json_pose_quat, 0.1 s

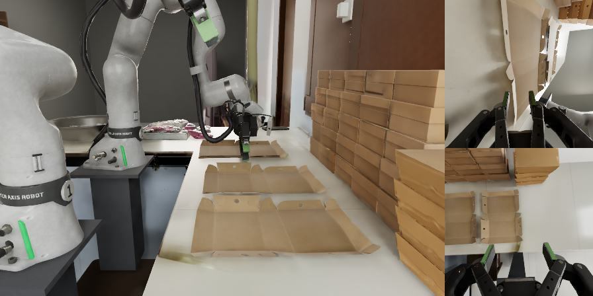R 344 -338 383, 46 0 -89, -1 -100 -1, 85. L 439 215 57, 3 -82 -57, 0 -57 82, 36. Camera 357 -843 340, 0 97 -24, 100 0 0
{"right": {"position": [0.344, -0.338, 0.383], "rotation": [0.002, -0.971, 0.004, -0.237], "gripper": 0.085}, "left": {"position": [0.439, 0.215, 0.057], "rotation": [0.463, 0.886, 0.007, 0.016], "gripper": 0.036}}

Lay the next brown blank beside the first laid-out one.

{"left": {"position": [0.434, 0.231, 0.113], "rotation": [0.418, 0.908, 0.009, 0.001]}}
